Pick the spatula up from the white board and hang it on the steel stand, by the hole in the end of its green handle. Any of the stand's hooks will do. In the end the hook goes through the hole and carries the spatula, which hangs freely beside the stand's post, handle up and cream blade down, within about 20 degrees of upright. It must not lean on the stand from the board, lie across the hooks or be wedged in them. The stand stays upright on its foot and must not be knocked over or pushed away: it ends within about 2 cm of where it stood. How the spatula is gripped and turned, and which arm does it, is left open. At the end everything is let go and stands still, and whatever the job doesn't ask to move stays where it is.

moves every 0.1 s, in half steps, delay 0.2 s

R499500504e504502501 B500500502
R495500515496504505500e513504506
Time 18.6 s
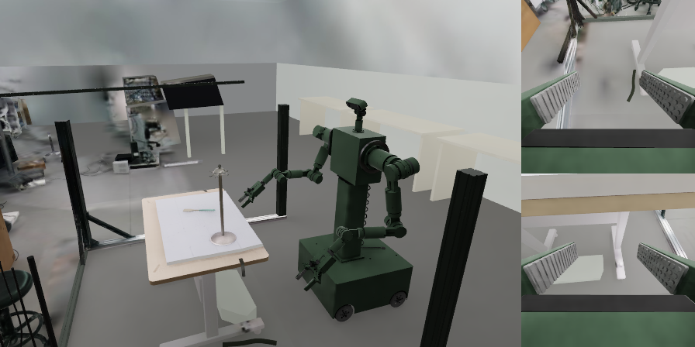C520 R459767806427565479472500596087e592724854 L546784606431567473466503594087e680727648 E500532

R492500531492508510500e527506513
R494502549492512512500e536508518
R497500560490512516500e545508522
R500496568489512520500e556508527
R510496575489512520500e561504531
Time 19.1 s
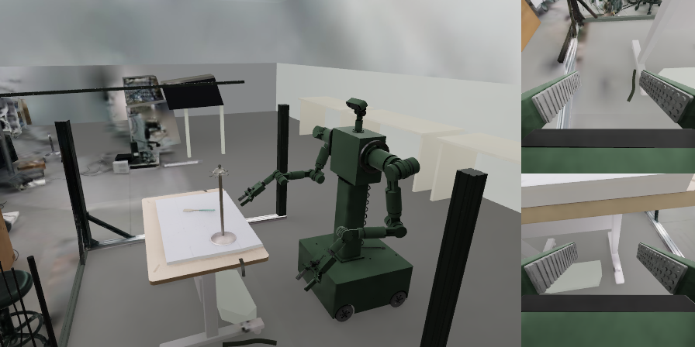C520 R457766814421557480478504597086e598725857 L547784605431567473466503594086e680727648 E500532

R521492575489508521500e567502533
R531488572489504521500e571498533
R543488567491500520500e571494534
R552486558492496518500e571488534
R562490546493492515500e569484534
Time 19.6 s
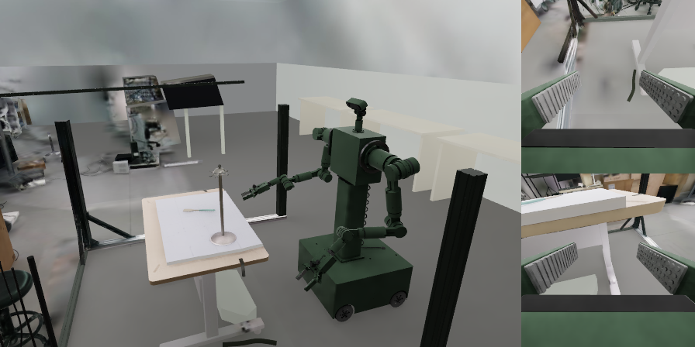C520 R462762832409536480483511598086e615725865 L547784605431567473466503594086e680727648 E500532

R571490534494488513500e568482531
R573494522495486509500e559480531
R571496514496484505500e554478527
R567500508497486503500e545480522
R559502505497488501500e539482517
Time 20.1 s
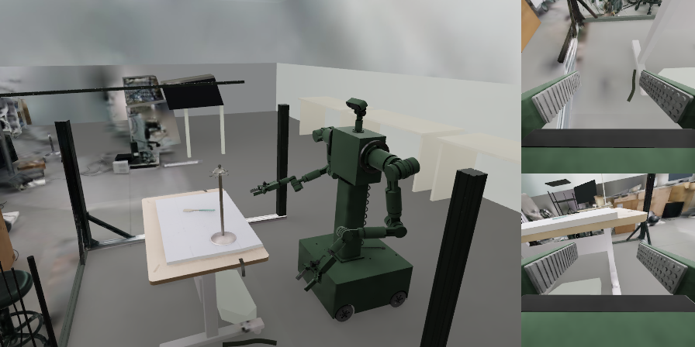C520 R480758841408522468470515594086e633721873 L547784605431567473466503594086e680727648 E500532

R546504503498490499500e527486513
R527502503500494500500e515492507
R508502501e504498501
hold
hold
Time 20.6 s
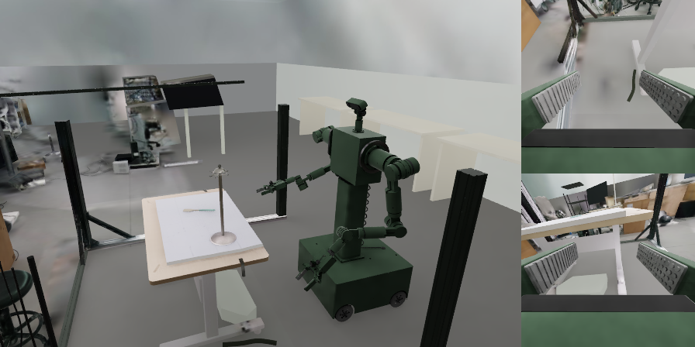C520 R492758842411521459462516591086e641717878 L547784605431567473466503594086e680727648 E500532

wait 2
R506498508504494501500
R511498516508490501500
R516500522511488499494
R516500522513486500494
R516500522513488500495
R510500514507494498500
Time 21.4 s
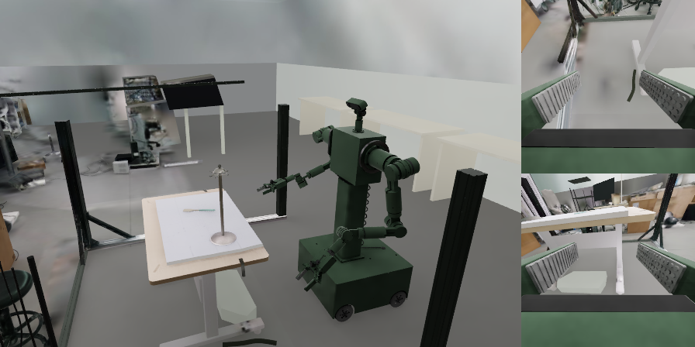C520 R494758845415523453454510588083e640714885 L547784605431567473466503594086e680727648 E500532

R510500514507492498500
R515498518511486499500
R516500522513486500500
R516500522513488500500
R516500522513486500494
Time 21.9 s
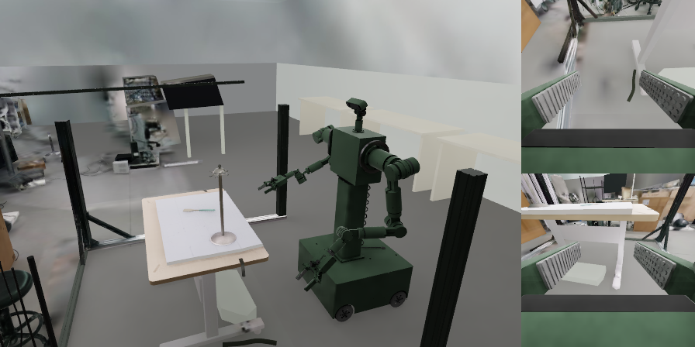C520 R498757850420528447445502584080e639708896 L547784605431567473466503594086e680727648 E500532

R516498522513486500494
R516498522513486500495
R514500520513486500500
R514500522513488500500
R516498520513486498500
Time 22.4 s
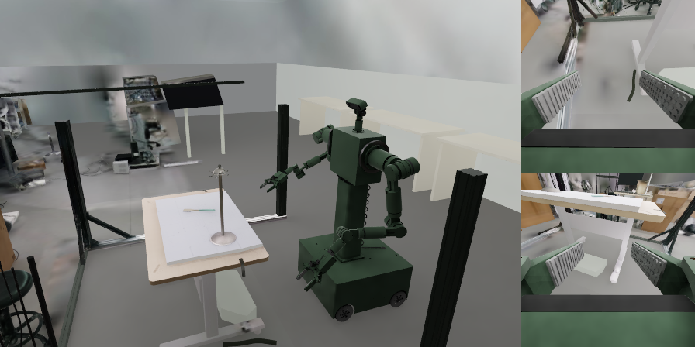C520 R502757856428535441435492575073e636700906 L547784605431567473466503594086e680727648 E500532

R516498522515484499500
R513498519513488500500
R513498519513488500493
R516498520513484500493
R516496522515484501494
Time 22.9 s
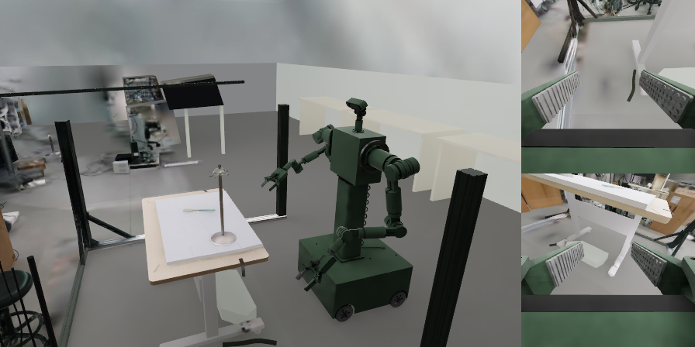C520 R507756861436543437425484565072e633692913 L547784605431567473466503594086e680727648 E500532

R509498516511488499500
R511498516511488499500
R514496520515484501500
R516496522517482499500
R509498516511490499500
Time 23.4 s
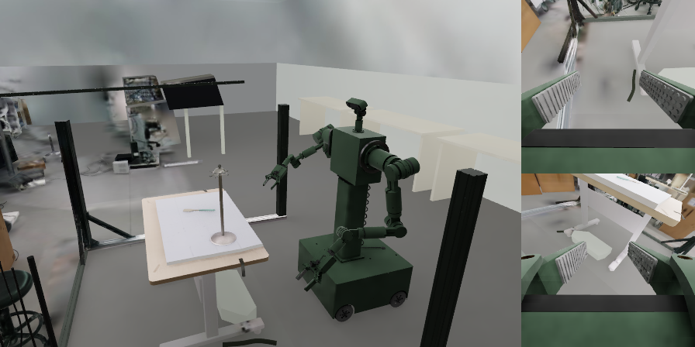C520 R510755866445551434417477551064e629685919 L547784605431567473466503594086e680727648 E500532

R510498514510490501494
R515496518515482501494
R514496522517482499495
R514496522517482499500
R516494522517480499500
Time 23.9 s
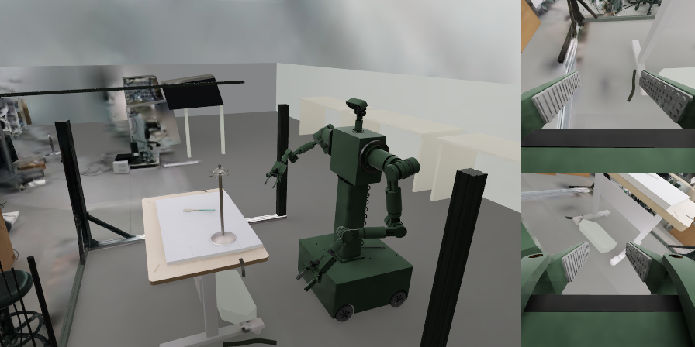C520 R514754871454560434411471535058e624677924 L547784605431567473466503594086e680727648 E500532

R514496520517482499500
R514496520517482499495
R516494522519478500495
R511494516515484501500
R511494516517484499500
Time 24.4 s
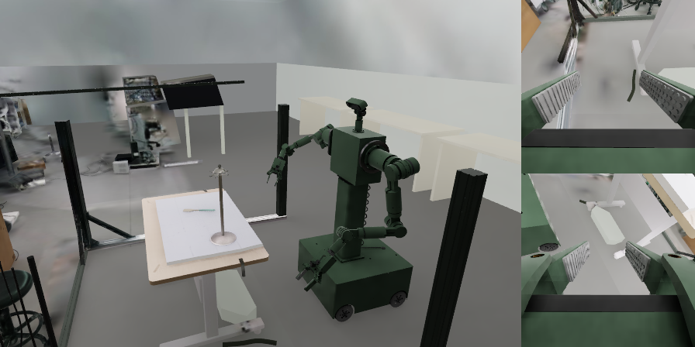C520 R518753876467571437406468513055e618667928 L547784605431567473466503594086e680727648 E500532

R516494520522478499500
R511494516515482501500
R509494516515482501500
R513492519521476501500
R508494513515484501500
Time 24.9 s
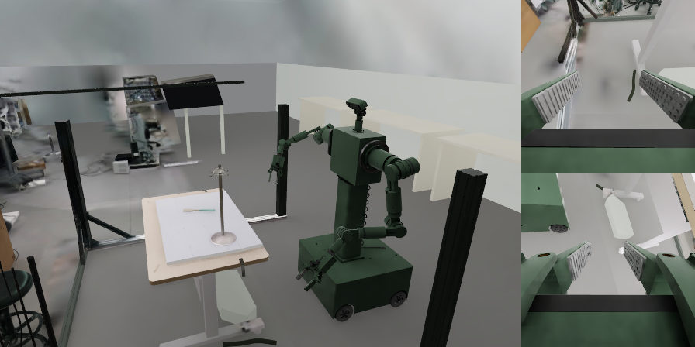C520 R522751881477580444406467491052e613657930 L547784605431567473466503594086e680727648 E500532

R510494514515484499500
R513490517522478499500
R509492511515484501500
R509494511515482499500
R511492516522476499500
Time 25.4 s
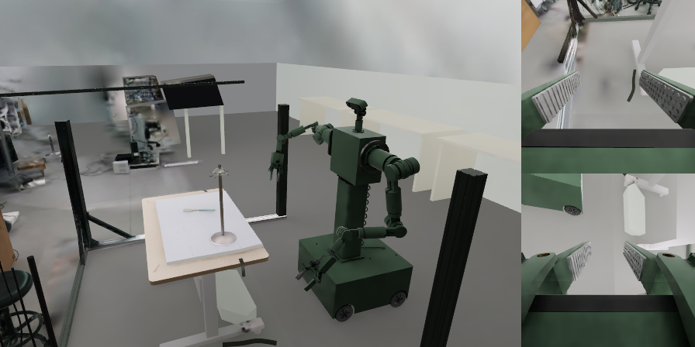C520 R525749885486588455410471469052e607647931 L547784605431567473466503594086e680727648 E500532

R511488518525474500500
R511486516525472500500
R510486514523472499500
R510486514523472499500
R510486514525472500500
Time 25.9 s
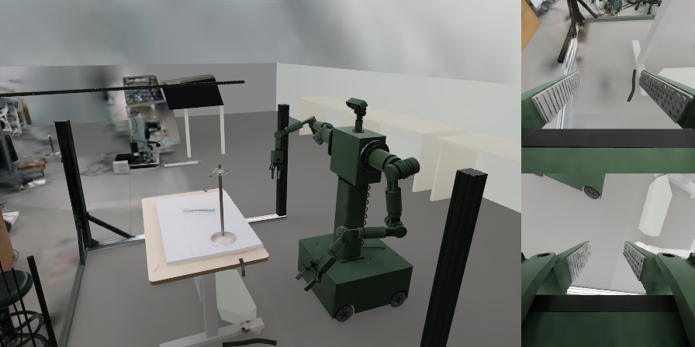C520 R528746889495596473420480443052e600637930 L546784605431567473466503594086e680727648 E500532

R506486513525474500500
R505488510522478499500
R504490508519480500500
R503492505513486500500
R503494503509490499500
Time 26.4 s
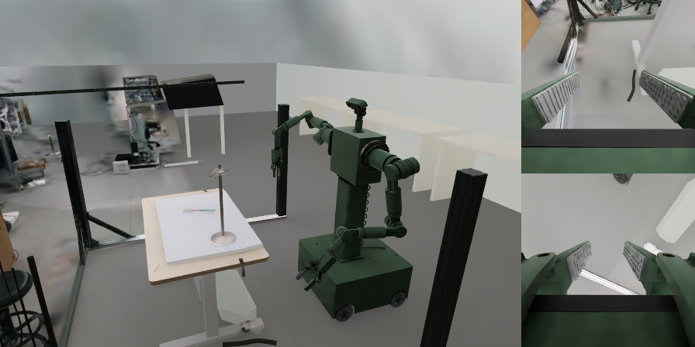C520 R530743892500600494436495423052e592626926 L546784605431567473466503594086e680727648 E500532

R502498501504496499500
hold
hold
hold
B505500505
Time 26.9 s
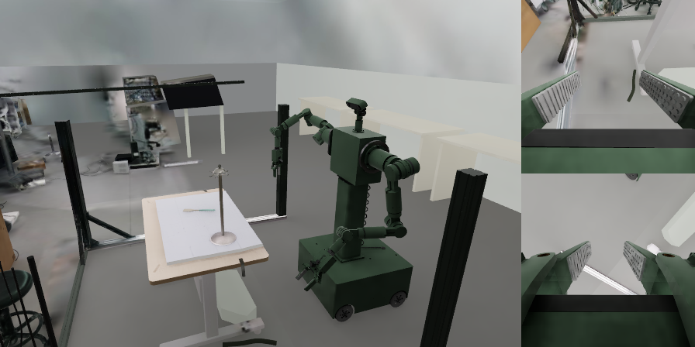C520 R530742893500600500441500419052e588622924 L547784605431567473466503594086e680727648 E500532

B510500511
B514500515
B518500519
B519500520
B519499521
B519499521
B518499521
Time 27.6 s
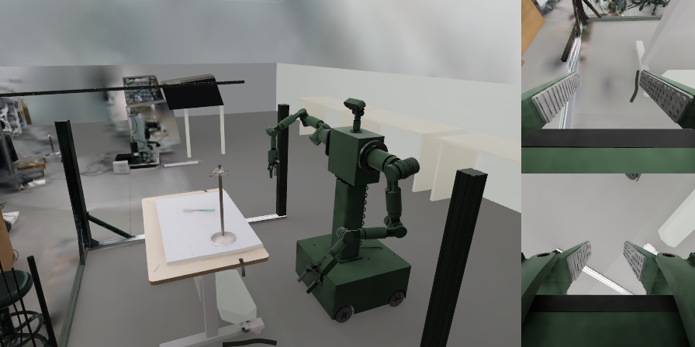C520 R521742887500600500444500417052e579622920 L548784600432567470463503593086e680727648 E500532

B518499521
B518500521
B518500521
B519500521
B519500521
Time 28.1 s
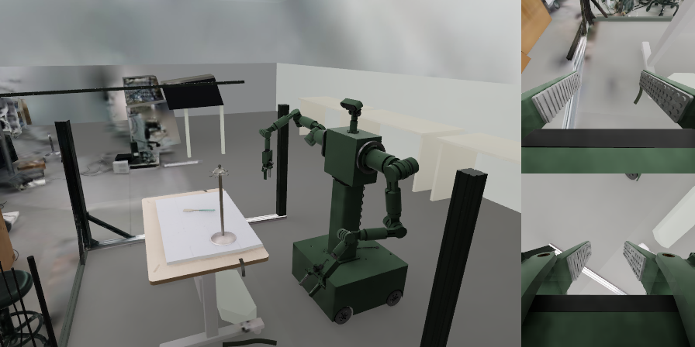C520 R510742878500600500448500414052e566622915 L550784593434567467458503591086e680727647 E500532

B519500521
B519500520
B519500521
B519500520
B519501521
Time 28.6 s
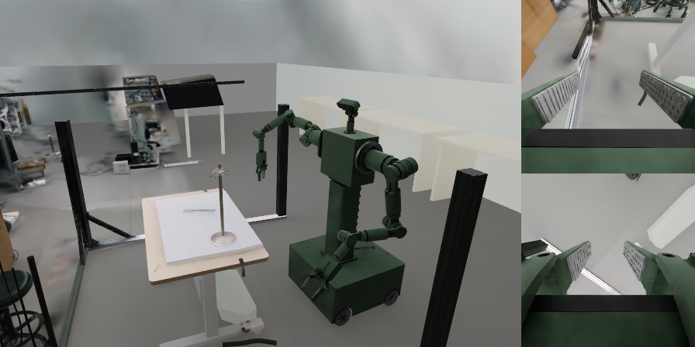C520 R498742869500600500452500412052e552622908 L552784587435567464454503589086e679727647 E500532

B519501521
B518501521
B518501521
B518500521
B519500521
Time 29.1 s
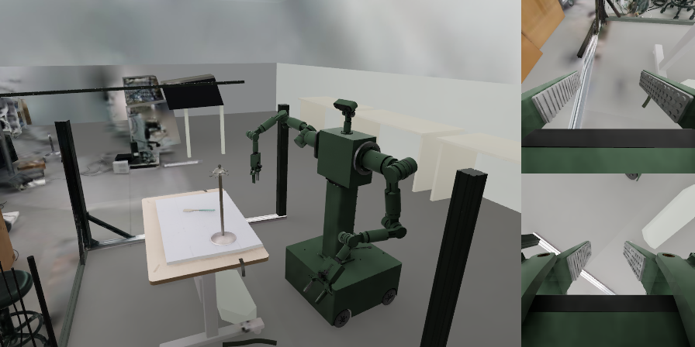C520 R487742859500600500457500410052e539622901 L555784580437567461450503586086e679727646 E500532

B519500521
B519500521
B519501520
B519501520
B519501520
